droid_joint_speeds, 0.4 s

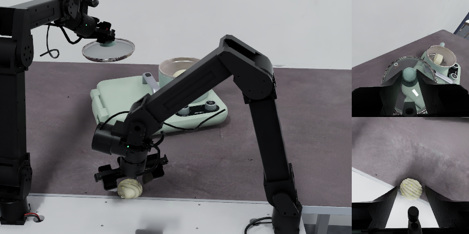R joints 84 106 65 -37 22 57, 98 55 24, 39 17 -90, 42 -91 1, 68. L joints -9 106 97 -29 21 15, 511 168 239, 68 -46 -58, -55 -83 1, 35. Camera -835 -107 752, 87 5 -50, 5 -100 0

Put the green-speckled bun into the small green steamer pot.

[0.00, 0.00, -0.02, 0.01, 0.00, 0.00, 0.22, 0.00, 0.00, 0.00, 0.00, 0.00, 0.00, 1.00]
